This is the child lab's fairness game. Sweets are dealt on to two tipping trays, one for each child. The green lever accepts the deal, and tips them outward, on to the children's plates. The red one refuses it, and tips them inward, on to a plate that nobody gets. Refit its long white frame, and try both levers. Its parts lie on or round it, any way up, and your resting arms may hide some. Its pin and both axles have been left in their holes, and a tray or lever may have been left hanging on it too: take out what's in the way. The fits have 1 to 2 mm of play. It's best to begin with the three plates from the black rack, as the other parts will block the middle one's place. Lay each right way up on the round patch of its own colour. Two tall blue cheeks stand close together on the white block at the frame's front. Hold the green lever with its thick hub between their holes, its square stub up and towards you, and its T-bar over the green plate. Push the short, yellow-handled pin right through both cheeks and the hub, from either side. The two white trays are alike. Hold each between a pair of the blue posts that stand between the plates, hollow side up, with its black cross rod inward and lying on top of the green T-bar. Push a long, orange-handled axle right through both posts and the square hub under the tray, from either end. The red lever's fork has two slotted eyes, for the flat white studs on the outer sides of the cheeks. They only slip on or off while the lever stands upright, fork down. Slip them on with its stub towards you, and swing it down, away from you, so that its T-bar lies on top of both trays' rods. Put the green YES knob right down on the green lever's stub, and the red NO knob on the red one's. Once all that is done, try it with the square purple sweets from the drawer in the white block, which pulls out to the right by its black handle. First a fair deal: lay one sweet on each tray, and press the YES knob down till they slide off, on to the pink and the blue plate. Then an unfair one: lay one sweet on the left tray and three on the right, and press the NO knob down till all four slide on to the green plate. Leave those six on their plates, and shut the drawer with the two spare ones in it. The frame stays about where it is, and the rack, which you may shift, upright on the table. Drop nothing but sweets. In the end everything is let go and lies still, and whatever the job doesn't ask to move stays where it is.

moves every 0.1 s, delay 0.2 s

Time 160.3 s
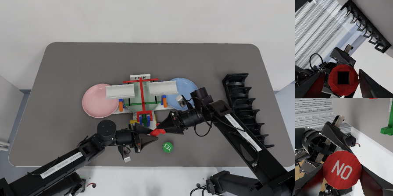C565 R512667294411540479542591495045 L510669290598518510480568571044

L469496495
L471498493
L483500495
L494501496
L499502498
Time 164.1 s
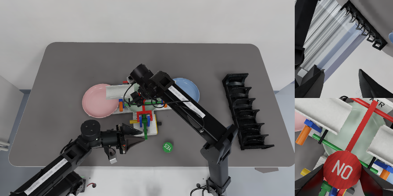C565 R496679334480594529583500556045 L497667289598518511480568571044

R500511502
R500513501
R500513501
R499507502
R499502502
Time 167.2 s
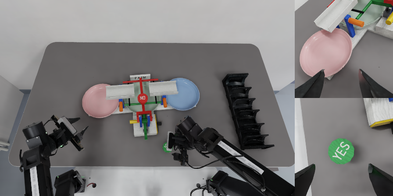C565 R530702285466594505513499599072 L431683309542561567575518436044

R498498498 L490502502493488492500
R498498497 L496500501497495497500
R499499498
hold
hold
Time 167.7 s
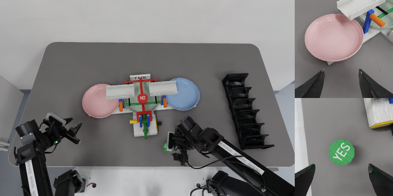C565 R530701285465594505512499599072 L426685310537565567587501450044

hold
R499503501500488499500
R497506502500477499500
R494511503501467499500
R492514504502462500500
R491520501501473500500
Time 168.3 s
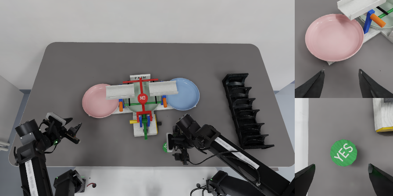C565 R529704285466594496490501599072 L425684310537565567587501451044

R490522499501487501500
R490522498501496501500
R491521497
R494512499500501500460
R498505500500501500460
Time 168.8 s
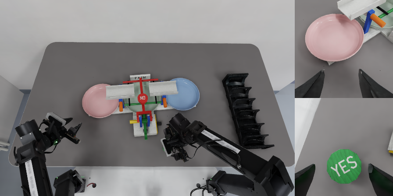C565 R525714285468594489466500594072 L425684310537565567587501451044

R500501501500501500460
R501501500499501500460
R501501499499501500460
R501501499499501499460
R501490499
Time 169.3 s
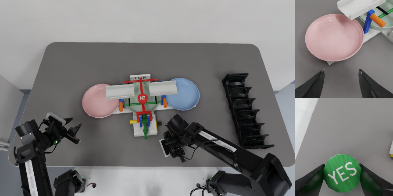C565 R524715285467594489467499594045 L425684310537565567587501451044

R501479499
R500472500
R500473500
R501484500
R501492500
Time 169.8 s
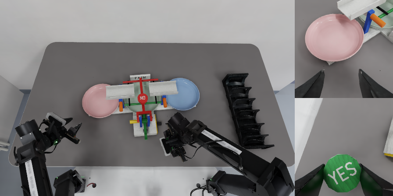C565 R524707285467594489467499594045 L425684310537565567587501451044

R500497500
R499497501
R499497502
R499497502
R500498501
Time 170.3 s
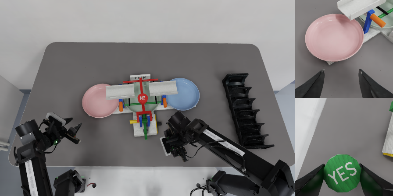C565 R524706285467594489467500594045 L425684310537565567587501451044

hold
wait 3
R493489503500505499490
R487479505500511498490
R477464509500520498490
R473456511499527497490
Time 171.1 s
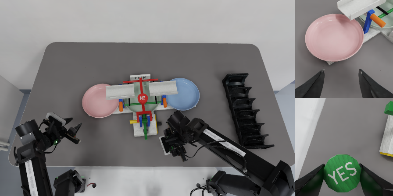C565 R522701286468594491472499596045 L425684310537565567587501451044

R465455514498534498490
R462461515497540499490
R462475515496541501490
R464485516497540503490
R478503512498526502490
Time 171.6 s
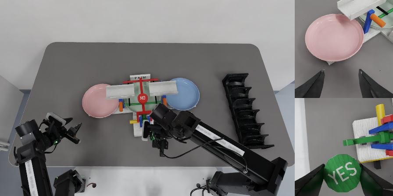C565 R504682292468595507521500598045 L425684310537565567587501451044

R489515508500514502490
R497514505501505501490
R498508503
R498501503
R499502502
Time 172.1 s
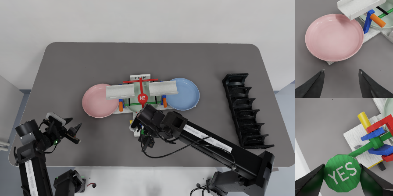C565 R499684295469594512543503590045 L425684310537565567587501451044

R499502502
R499502503
R499502502
hold
hold
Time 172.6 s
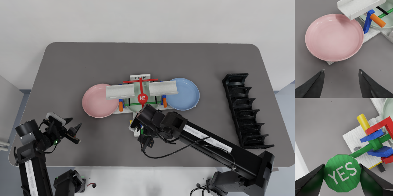C565 R498684295468594513543502590045 L425684310537565567587501451044

hold
hold
R500504501500501499490
R501507502501501498490
R501509501
R500509500
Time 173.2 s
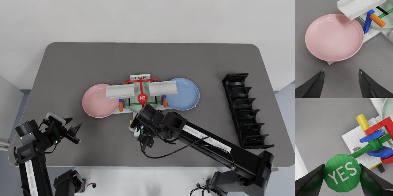C565 R499686296469594514544501590045 L425684310537565567587501451044

R499510500
R498511500
R499513500
R499514500
R499508500
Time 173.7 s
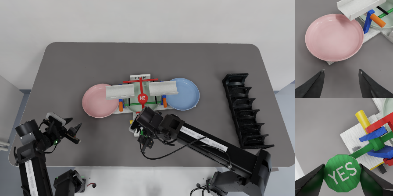C565 R499691296470594515544500590045 L425684310537565567587501451044

R499503500
hold
hold
hold
hold
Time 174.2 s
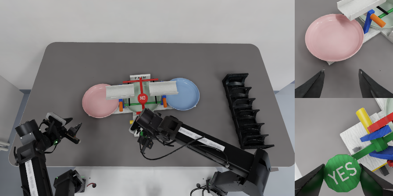C565 R499693296470594515544500590045 L425684310537565567587501451044

R500500499500500501520
R500500499500500501520
R500499500500500500517
hold
R504486498
R508473496
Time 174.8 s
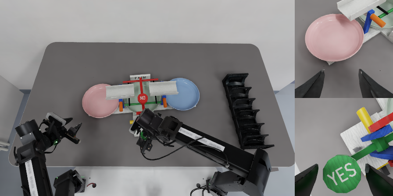C565 R499693296470594514544500590064 L425684310537565567587501451044

R518473503498496504500
R526481510495491506500
R539498526497482517469
R546511535499473527469
R544522540510473533481
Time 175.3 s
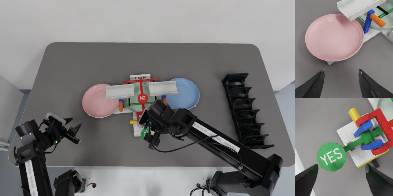C565 R508685300459591507537509593052 L425684310537565567587501451044

R536528536519476536500
R520543523518483526500
R508554514514489516500
R499547505508494507500
R498534503505497504500
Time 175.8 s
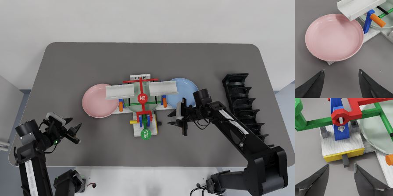C565 R526704314425566504508504600034 L425684310537565567587501451044

R497515502503498503500
R498506499
R499499498
R499500497
R499500496
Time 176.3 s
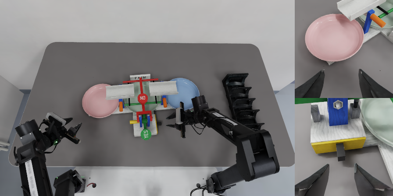C565 R525713316423564506507499600034 L425684310537565567587501451044

R499500496
R499501497
R499501498
R500501498
hold
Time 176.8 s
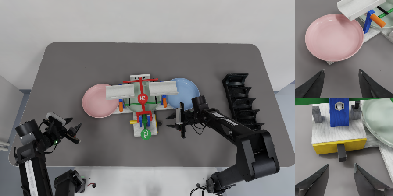C565 R525712315422563505506500600034 L425684310537565567587501451044

hold
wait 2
R492506501
R485512501
R482513502
R485512505
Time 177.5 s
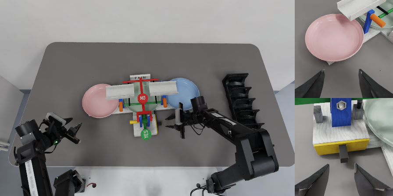C565 R522715314422562503505501600034 L425684310537565567587501451044

R487511506
R489510505
R493506504501502499494
R498503504501502499494
R500501503501501499487
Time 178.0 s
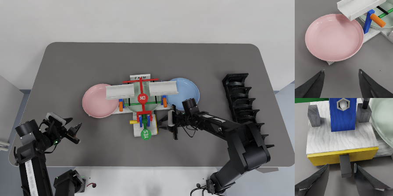C565 R516719315422562503505501600031 L425684310537565567587501451044

R501501503501501499487
R501501503501501499487
R501501501500501499490
R501501499499500500491
R501501499499500500495
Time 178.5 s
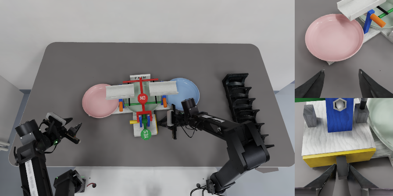C565 R516719316422563505505499600015 L425684310537565567587501451044

R500501500500500500495
R510500501500500500495
R520501502500500500504
R528501503
R531501503
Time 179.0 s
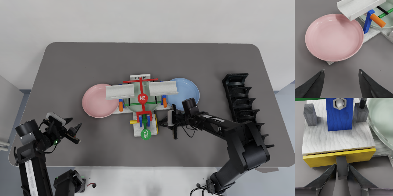C565 R519719316422562505505499600015 L425684310537565567587501451044

R532501503
R533501503
R531501503
R529501502
R523501502
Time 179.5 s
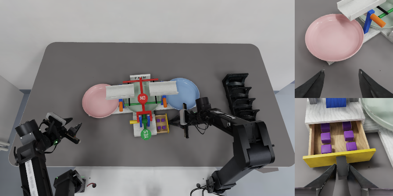C565 R533719317421561505505499600015 L425684310537565567587501451044

R517501501500500498500
R509501501
R505501500
R503501500
R503501500
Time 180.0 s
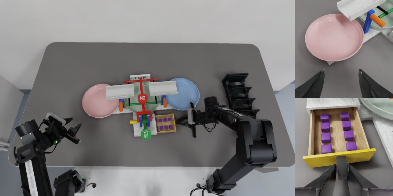C565 R539719318421562505505499600015 L425684310537565567587501451044

R503501500
R503501500
R502501500
R502501500
R502501500
hold
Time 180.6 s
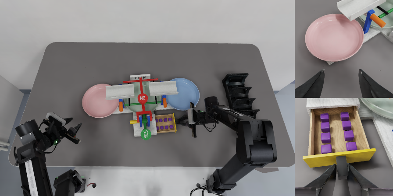C565 R540719318422562505505499600015 L425684310537565567587501451044

hold
hold
R500500500500500500514
R500500500500500500512
R498499501500500501508
R497497502
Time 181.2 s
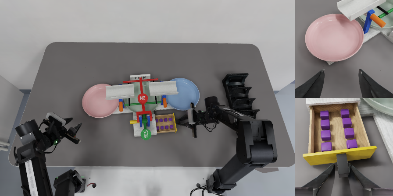C565 R541720317424564505506500600026 L425684310537565567587501451044

R505490501
R512483501
R506468502503498499500
R495458501505496496500
R476471503509494490500
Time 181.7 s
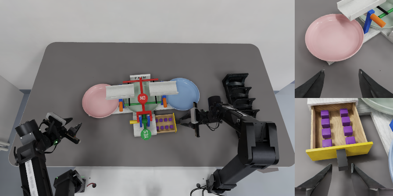C565 R544715318424564505506499600026 L425684310537565567587501451044

R464492505512493485500
R471510506510496488500
R485516507507500493500
R497512505503501497500
R498505504
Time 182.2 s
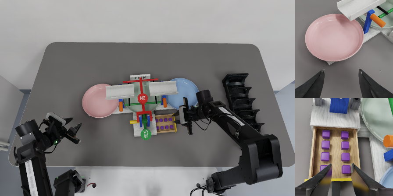C565 R533710319434575508495485599026 L425684310537565567587501451044

R499501502
R499501502
hold
hold
hold
